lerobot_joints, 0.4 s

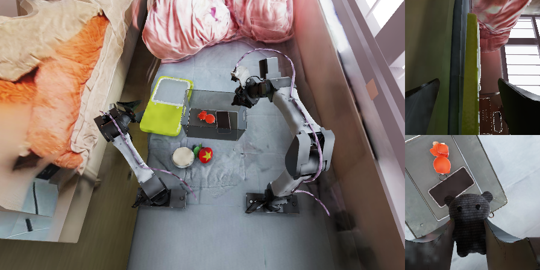R joints 12 93 83 -43 -27 -42, 389 -97 206, 44 55 -71, 85 -50 14, 37. L joints 40 155 73 81 61 -90, 473 408 9, 93 -37 0, 1 2 100, 86. Camera -195 39 940, 48 3 -88, 5 -100 -1
{"right_j1.pos": 11.7, "right_j2.pos": 92.9, "right_j3.pos": 83.0, "right_j4.pos": -42.8, "right_j5.pos": -26.6, "right_j6.pos": -42.4, "right_grip.pos": 43, "left_j1.pos": 39.8, "left_j2.pos": 154.7, "left_j3.pos": 73.0, "left_j4.pos": 80.9, "left_j5.pos": 61.4, "left_j6.pos": -90.3, "left_grip.pos": 99}

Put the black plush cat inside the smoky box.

{"right_j1.pos": 19.3, "right_j2.pos": 94.3, "right_j3.pos": 80.2, "right_j4.pos": -37.4, "right_j5.pos": -5.7, "right_j6.pos": -17.5, "right_grip.pos": 25, "left_j1.pos": 39.8, "left_j2.pos": 154.7, "left_j3.pos": 73.0, "left_j4.pos": 80.9, "left_j5.pos": 61.4, "left_j6.pos": -90.3, "left_grip.pos": 100}
